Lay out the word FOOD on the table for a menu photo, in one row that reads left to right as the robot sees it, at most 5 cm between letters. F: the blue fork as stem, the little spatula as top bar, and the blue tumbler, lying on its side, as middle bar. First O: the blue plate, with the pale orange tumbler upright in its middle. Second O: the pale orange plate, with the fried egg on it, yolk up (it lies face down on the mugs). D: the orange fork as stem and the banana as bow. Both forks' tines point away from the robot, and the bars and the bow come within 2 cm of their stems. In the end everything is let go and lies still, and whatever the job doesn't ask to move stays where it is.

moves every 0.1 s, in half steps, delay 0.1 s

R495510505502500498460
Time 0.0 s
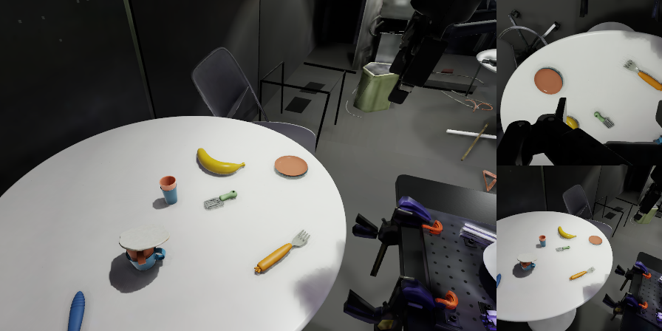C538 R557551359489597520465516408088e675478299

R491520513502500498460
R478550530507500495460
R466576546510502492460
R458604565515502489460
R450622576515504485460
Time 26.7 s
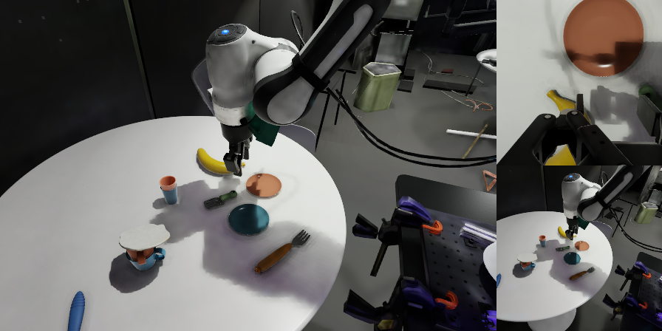C538 R492618403505599516468517407057e582488362

R401508586467496510500
R415514566472498507500
R440518537479498504500
R458518516485500501500
R473516503490500500500
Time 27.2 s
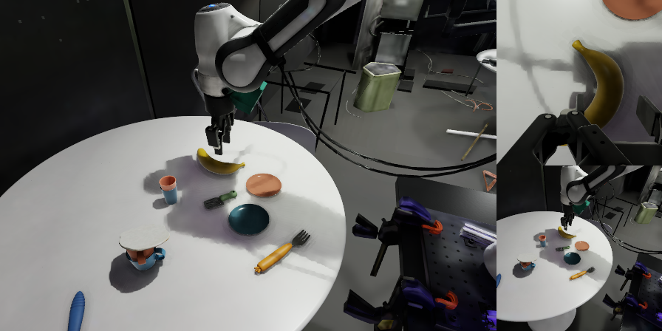C538 R480617416500600503469502405057e580499371

R482514498494500499500
R488512498
R492510498
R492510498
R494508501
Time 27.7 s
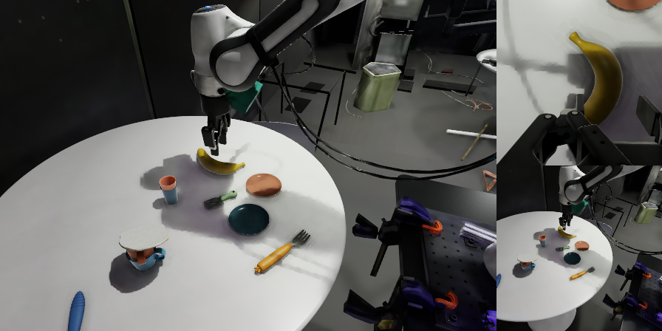C538 R478619415500600500469500405057e579502373

R496506501
hold
hold
hold
R504496501
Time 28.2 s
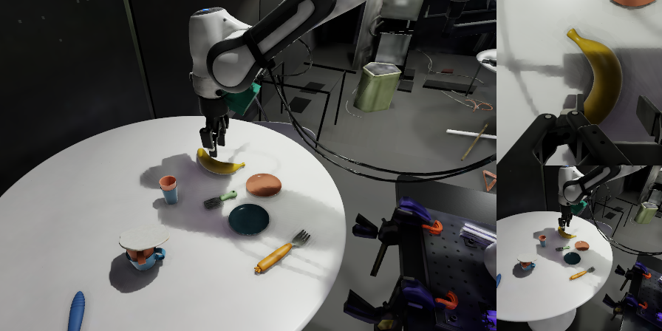C538 R477619416500600500469500405057e578503373

R504498501
R504498501
R504498501
R504498501
R504498501
R504498501
R504498501
R504498501
R504498499
R502498498
R502498498
R502498498
R502498498
R502498498
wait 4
R500510498
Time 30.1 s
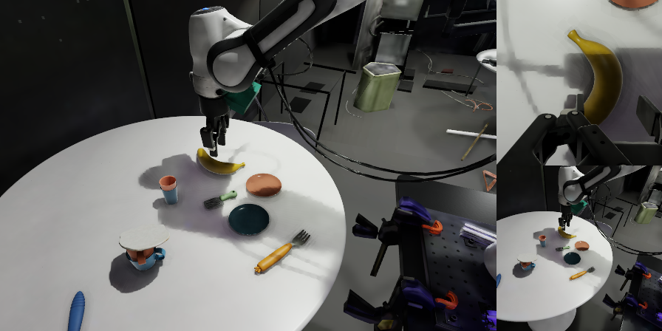C538 R478619415501600500469500405057e578503373

R501520496
R499540494500502502500
R496554491
R491556492
R487556495
R484552499499504504500
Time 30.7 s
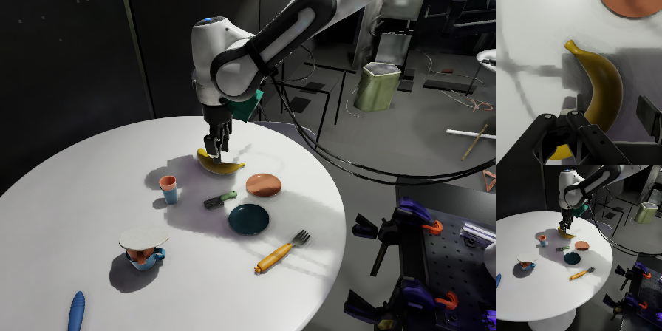C538 R480625413502600500470500405057e577504373

R481548502499506504500
R481542504501506504500
R478538506501504504500
R476532505501504504500
R476532505501504504500
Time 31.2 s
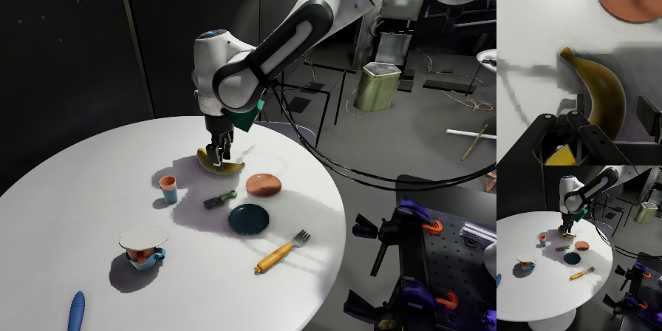C538 R481631413503600499469500405057e576506373

R474532507501504506500
R474532509503504507500
R474528509503504505500
R476524509501504504500
R476520507
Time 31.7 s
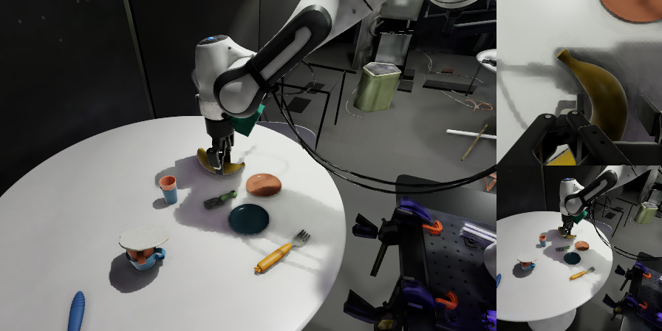C538 R481633413502600499469500405057e575508374

R476516509
R476516507
R476516507
R478516506
R485512505
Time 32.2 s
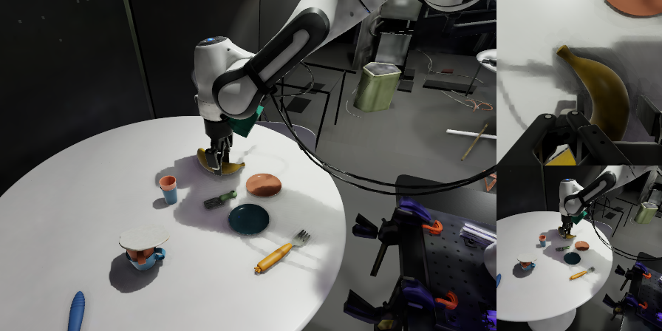C538 R479635413501600499467499405057e575509374

R491508504
R495502503
hold
R500494498
R503494496
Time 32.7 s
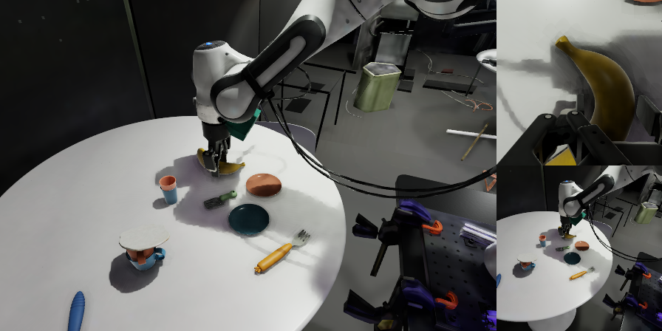C538 R478636414500600500467500406057e574511374

R503496496
R504496499
R506498499
R506498499
R506498499
R506498499
R506498499
R505498497
R505498497
R505498497
R505498497
R504498499
R504496499
R502496500
R502496500
